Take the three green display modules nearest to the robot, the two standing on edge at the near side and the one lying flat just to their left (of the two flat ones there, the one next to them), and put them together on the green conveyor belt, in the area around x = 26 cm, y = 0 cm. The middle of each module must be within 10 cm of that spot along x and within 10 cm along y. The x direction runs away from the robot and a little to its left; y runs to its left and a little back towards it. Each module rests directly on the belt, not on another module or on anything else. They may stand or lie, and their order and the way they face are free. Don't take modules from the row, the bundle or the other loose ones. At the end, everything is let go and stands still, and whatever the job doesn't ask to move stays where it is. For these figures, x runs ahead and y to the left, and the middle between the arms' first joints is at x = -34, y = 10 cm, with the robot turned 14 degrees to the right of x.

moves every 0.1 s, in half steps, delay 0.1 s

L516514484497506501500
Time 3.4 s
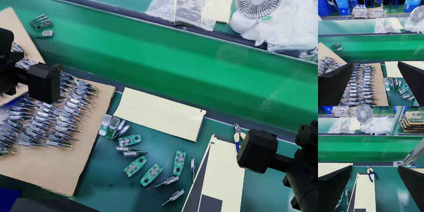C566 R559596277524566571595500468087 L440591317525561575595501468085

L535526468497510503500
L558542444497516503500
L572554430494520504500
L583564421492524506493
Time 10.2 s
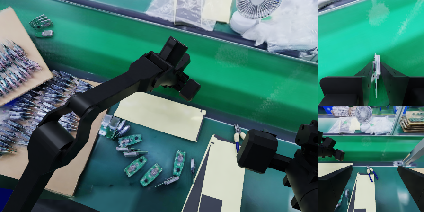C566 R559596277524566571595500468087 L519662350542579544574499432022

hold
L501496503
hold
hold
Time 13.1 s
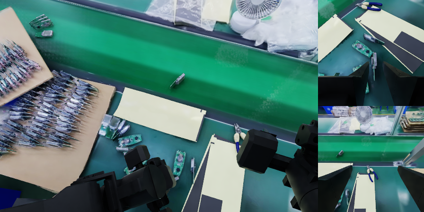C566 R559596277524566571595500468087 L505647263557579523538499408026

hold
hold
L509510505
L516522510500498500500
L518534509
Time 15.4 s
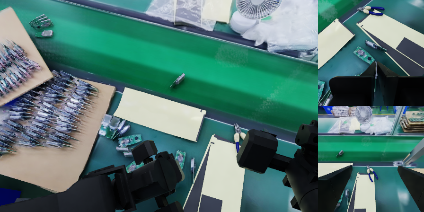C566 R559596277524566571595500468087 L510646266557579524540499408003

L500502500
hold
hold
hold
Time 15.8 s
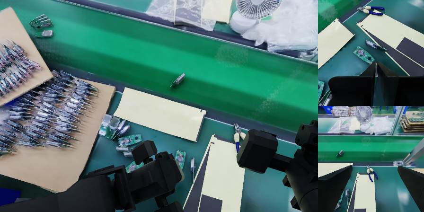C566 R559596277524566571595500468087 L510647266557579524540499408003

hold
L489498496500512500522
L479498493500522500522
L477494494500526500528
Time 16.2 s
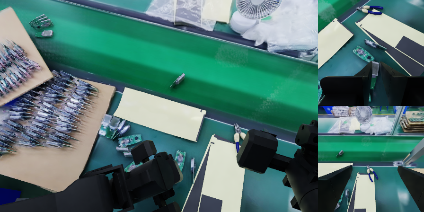C566 R559596277524566571595500468087 L508647266558579521535499406021

L477496492500524500515
L487498493500514500510
L497498497
hold
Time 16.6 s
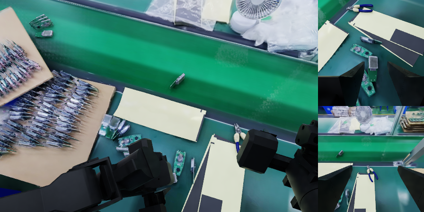C566 R559596277524566571595500468087 L505646264561579512522498402043

hold
hold
L507514505
L511528510
L515544512
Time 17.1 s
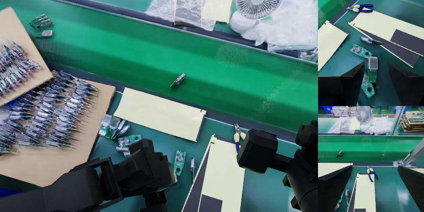C566 R559596277524566571595500468087 L506647265561578513523498403042

L518548510500502500500
L514544507
L509538503
L506528502
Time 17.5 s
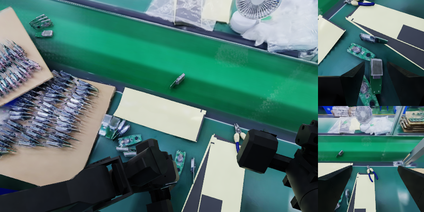C566 R559596277524566571595500468087 L509656267561578512522498402042

L504522501
L501512498500500500460
L499506497499500502460
L500500500499500502472
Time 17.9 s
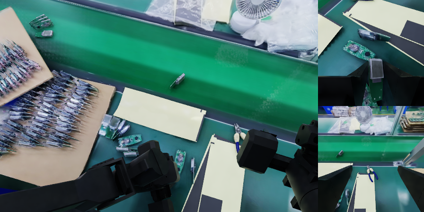C566 R559596277524566571595500468087 L509660267561578512522498402027

L500498500500500500476
L500500500500500500476
L500502500500500500476
hold
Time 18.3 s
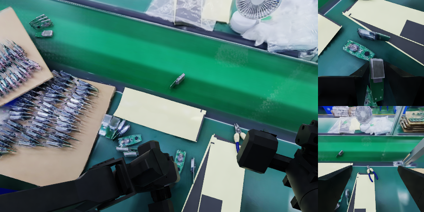C566 R559596277524566571595500468087 L509660267561579512522498402024

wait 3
L500486500
L500470500
L501440503
L500420506
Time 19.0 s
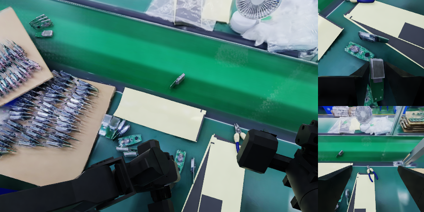C566 R559596277524566571595500468087 L509654267560579512522498402024

L501444504
L499482502
hold
hold
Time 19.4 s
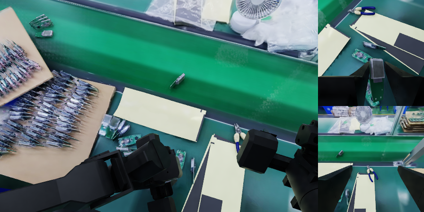C566 R559596277524566571595500468087 L509647268561579512522498402024

L499496527500494500490
L500488555500486500490
L499484591500478500490
L497486609500472500490
L494494630500468500490
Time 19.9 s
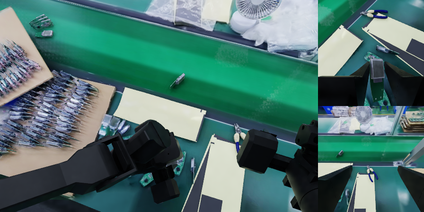C566 R559596277524566571595500468087 L509645283558579520534498406024

L494496642500464500490
L494500649500464500490
L492502648500464500490
L493504646500464500490
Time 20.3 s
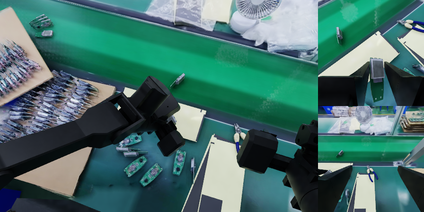C566 R559596277524566571595500468087 L508645309552579532554498416024

L491502645500462500490
L493504646501464498490
L493510646500464500490
L500532625500476500490
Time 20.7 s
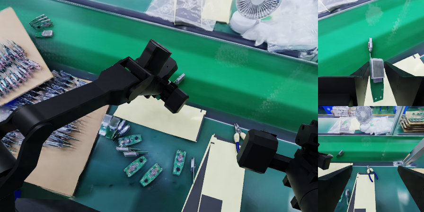C566 R559596277524566571595500468087 L508647338543579544573498432024

L505550606500490500490
L510564567
L510564538
L510546514
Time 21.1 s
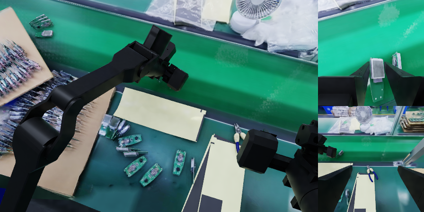C566 R559596277524566571595500468087 L508658356538580547579499438024

L506528506
L501508503503500499517
L500502500502500501517
L500500500500500500517
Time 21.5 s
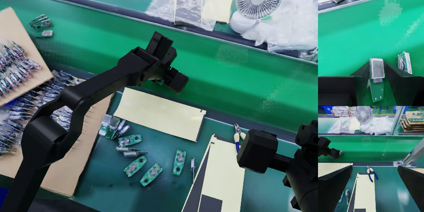C566 R559596277524566571595500468087 L509664357539579547578499438033

hold
hold
hold
hold
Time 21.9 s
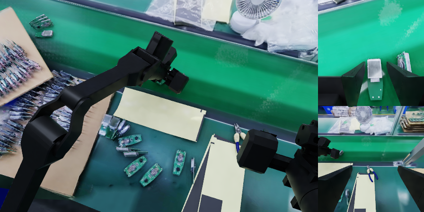C566 R559596277524566571595500468087 L509664357539579547578499438041

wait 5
L496476494
L490454486
L482432460
L479420439
L478444405500504500500
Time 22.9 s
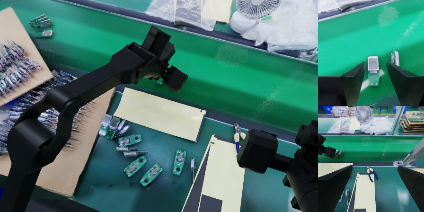C566 R559596277524566571595500468087 L507653353539579547578499438041

L481472381
L481494368500506500500
L482498366500506500500
L482498366500506500500
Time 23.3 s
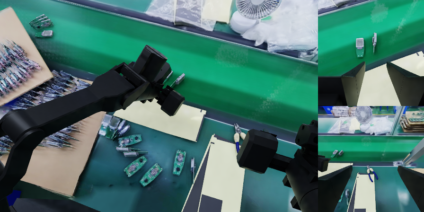C566 R559596277524566571595500468087 L502647326541579546576499435041

L481500368499504502500
L483500369500504500500
L483498369500506500500
L483500369
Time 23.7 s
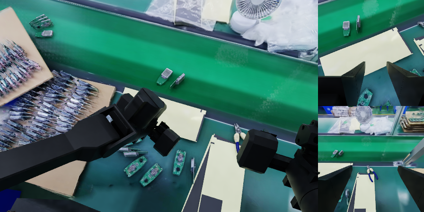C566 R559596277524566571595500468087 L499646302542579545574500432041

L481502368500504500500
L483510379
L485512393500504500500
L489512422
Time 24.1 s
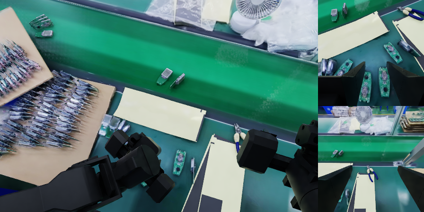C566 R559596277524566571595500468087 L496646277543579544572500430041

L492510446
L495506473
L497504490
hold
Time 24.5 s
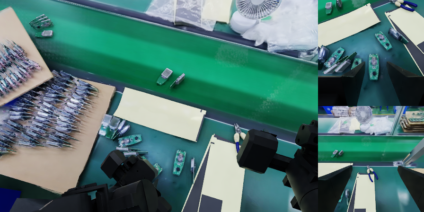C566 R559596277524566571595500468087 L494648268543579544571500430041

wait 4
L504514506
L511524512
L514536515
L514540514
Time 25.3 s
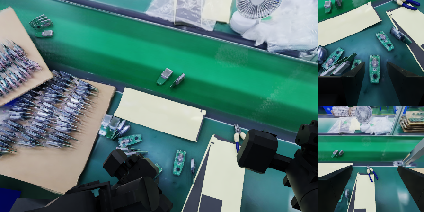C566 R559596277524566571595500468087 L495651270543578545571500430041

L511538510
L506534506
L503526503
L504520501
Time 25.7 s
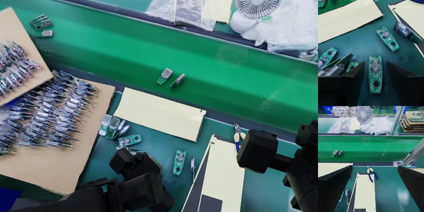C566 R559596277524566571595500468087 L497659272543579544571500430041

L502510501500500500477
L500502500500500500477
L498500499500500500489
L500500500500500500494
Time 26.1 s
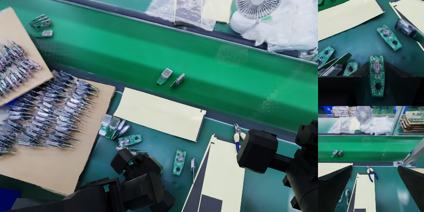C566 R559596277524566571595500468087 L497660272543578544571500430025

L500500500500500500494
L500500500500500500494
L500486500500500500504
L500472500
L501442503
L502420507
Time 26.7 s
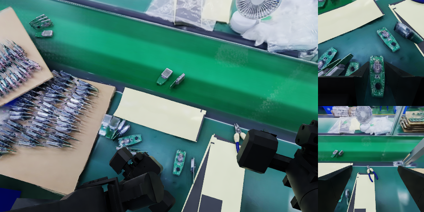C566 R559596277524566571595500468087 L497656272543579544571501430025

L502444505
L500482500
hold
hold
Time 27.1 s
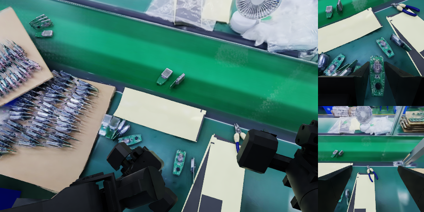C566 R559596277524566571595500468087 L498647273543579545572500430025

hold
L498496529
L499488557500496500500
L497484592500494500500
L497488609500492500500
L493494633500490500500
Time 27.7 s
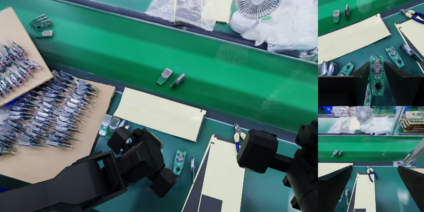C566 R559596277524566571595500468087 L497646286541579546574500433025

L495498640500490500500
L492500648500490500500
L493502646500490500500
L491502645501490498500
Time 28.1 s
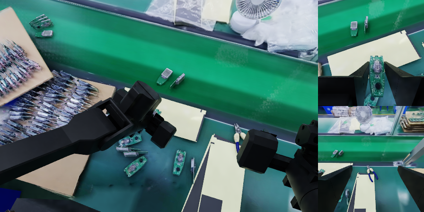C566 R559596277524566571595500468087 L496646314538579548579500438025

L491504645500490500500
L492506648500490500500
L492508648500490500500
L499530629500494500500
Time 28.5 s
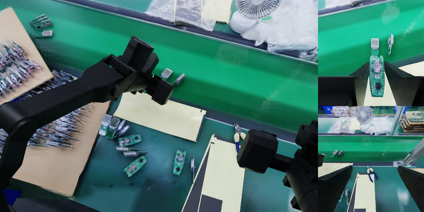C566 R559596277524566571595500468087 L495648347534579551584499445025

L504548610
L507564570
L509566539
L507548517
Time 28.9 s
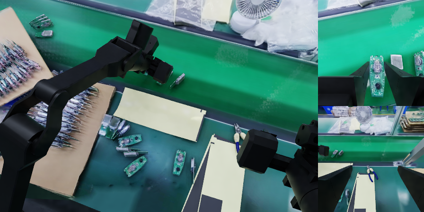C566 R559596277524566571595500468087 L495660363533579551584499446025

L504530508
L501510503500500500517
L502504501500500500517
L500502500500500500511
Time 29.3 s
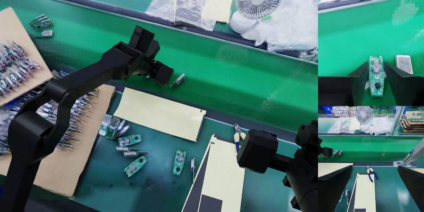C566 R559596277524566571595500468087 L496664364533579551584499446037

hold
hold
hold
hold
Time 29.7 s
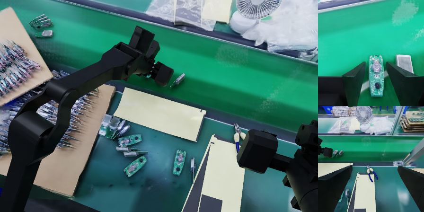C566 R559596277524566571595500468087 L496664364533579551584499446040

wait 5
L496478494
L494460487
L483436471
L473426456
L464432445500500500509
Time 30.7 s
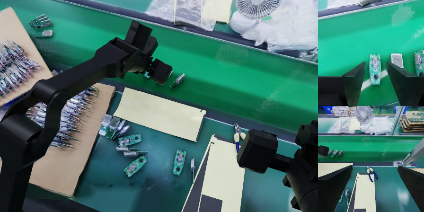C566 R559596277524566571595500468087 L493655360534579551584499446040

L462438440500500500509
L469454451500500500508
L477468464
L487486483
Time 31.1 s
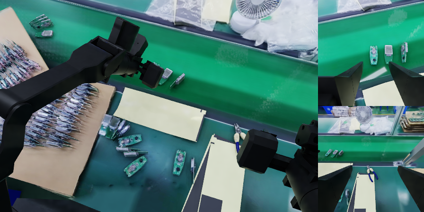C566 R559596277524566571595500468087 L487643350534579551584499446050

L496496494
hold
hold
hold
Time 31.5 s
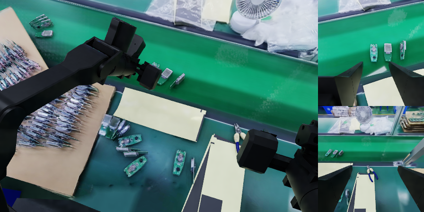C566 R559596277524566571595500468087 L486642348534579551584499446050

hold
hold
hold
hold
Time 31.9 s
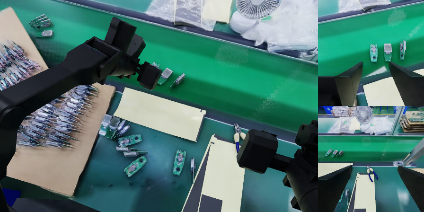C566 R559596277524566571595500468087 L486642349534579551584499446050

hold
hold
hold
hold
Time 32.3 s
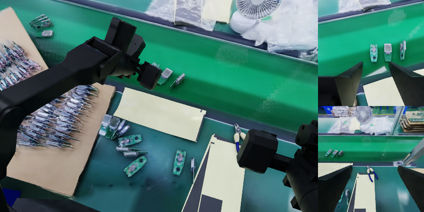C566 R559596277524566571595500468087 L486642349534579551584499446050

hold
hold
hold
